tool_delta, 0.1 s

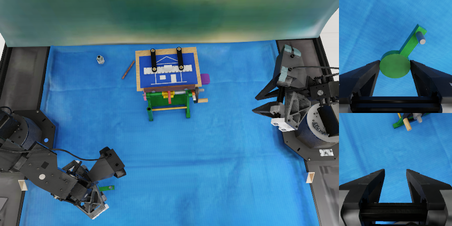R 226 545 236, -55 82 18, 31 0 95, 31. L -223 720 38, -2 100 1, 61 2 -79, 43. Camera 771, 0 93 36, 100 0 0

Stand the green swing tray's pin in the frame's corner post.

R500500500500500500501 L502505489497501500488
